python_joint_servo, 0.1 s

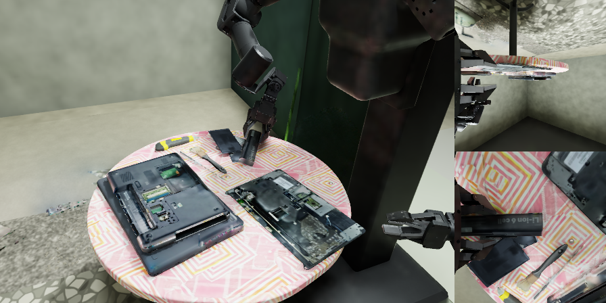R joints -44 -55 96 -127 -95 59 -71, 180 -211 59, 24 -16 -96, 80 -53 29, 46. L joints 16 50 -88 -70 146 -27 -94, 22 273 35, 86 -52 0, 1 0 100, 31. Camera 618 703 636, -29 -79 -54, -94 35 0
right.servo_j([-0.772, -0.964, 1.668, -2.217, -1.650, 1.034, -1.237])
right.gripper.move(0.046)
left.servo_j([0.279, 0.875, -1.536, -1.226, 2.548, -0.474, -1.648])
left.gripper.move(0.031)

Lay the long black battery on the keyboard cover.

right.servo_j([-0.767, -0.950, 1.675, -2.188, -1.631, 1.034, -1.219])
right.gripper.move(0.048)
left.gripper.move(0.030)
